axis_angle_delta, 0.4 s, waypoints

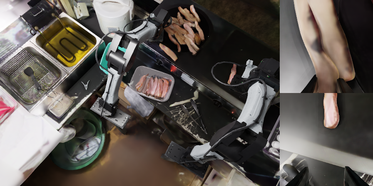R 395 -249 236, 35 6 -93, 17 -99 0, 41. L 496 252 139, 40 23 -89, 45 -89 -3, 21. Camera -101 -14 1007, 28 17 -94, 51 -86 0

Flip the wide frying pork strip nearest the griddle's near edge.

right position: 0.0 0.0 0.0; gripper: 4.2
left position: 2.6 -3.2 0.1; rotation: -0.14 -0.27 0.95 14.4; gripper: 1.9
